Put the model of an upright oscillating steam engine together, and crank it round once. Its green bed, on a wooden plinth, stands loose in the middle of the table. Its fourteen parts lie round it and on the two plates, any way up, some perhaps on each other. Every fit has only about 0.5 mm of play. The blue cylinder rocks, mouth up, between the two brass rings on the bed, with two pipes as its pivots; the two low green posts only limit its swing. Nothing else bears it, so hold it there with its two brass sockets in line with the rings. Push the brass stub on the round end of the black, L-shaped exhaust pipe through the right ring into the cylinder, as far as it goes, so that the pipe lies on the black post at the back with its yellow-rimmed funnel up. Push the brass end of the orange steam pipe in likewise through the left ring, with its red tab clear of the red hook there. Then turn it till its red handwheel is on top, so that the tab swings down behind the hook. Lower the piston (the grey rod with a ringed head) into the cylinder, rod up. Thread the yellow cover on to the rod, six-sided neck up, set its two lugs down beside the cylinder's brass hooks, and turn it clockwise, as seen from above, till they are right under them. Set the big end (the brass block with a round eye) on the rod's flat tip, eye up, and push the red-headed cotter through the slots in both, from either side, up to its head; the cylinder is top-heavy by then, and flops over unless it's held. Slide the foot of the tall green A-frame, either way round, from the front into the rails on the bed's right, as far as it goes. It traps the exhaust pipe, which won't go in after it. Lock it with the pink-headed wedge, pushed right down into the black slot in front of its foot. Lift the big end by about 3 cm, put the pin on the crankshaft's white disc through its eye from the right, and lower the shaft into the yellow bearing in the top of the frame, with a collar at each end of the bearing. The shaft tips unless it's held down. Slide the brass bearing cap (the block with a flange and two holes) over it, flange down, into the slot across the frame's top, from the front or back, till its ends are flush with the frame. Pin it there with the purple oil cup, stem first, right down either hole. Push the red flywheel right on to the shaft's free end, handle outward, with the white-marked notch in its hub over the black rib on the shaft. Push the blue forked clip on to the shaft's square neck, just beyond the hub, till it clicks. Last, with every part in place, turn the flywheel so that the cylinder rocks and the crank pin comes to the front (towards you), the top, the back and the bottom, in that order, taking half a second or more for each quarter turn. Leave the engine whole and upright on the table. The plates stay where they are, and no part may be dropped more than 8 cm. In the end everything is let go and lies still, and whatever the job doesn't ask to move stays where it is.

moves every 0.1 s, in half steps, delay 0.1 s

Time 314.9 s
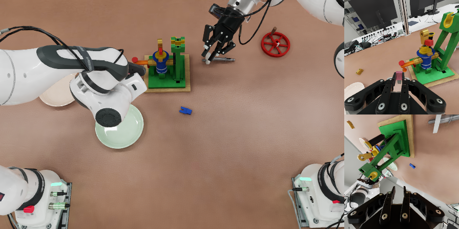C571 R528707374446549431580556478029e612620326 L461723373502559581596521482021e392597285

L733556507555476457490
L695584521546478463490
L635602530530484474490
L593604532522490480490
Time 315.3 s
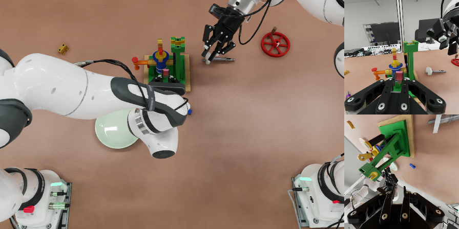C571 R528707374446549431580556478029e612620326 L493724369499531595600507499021e413612298

L557594529513496484490
L537576524509500487490
L529548517508502490490
L528526512508504490490
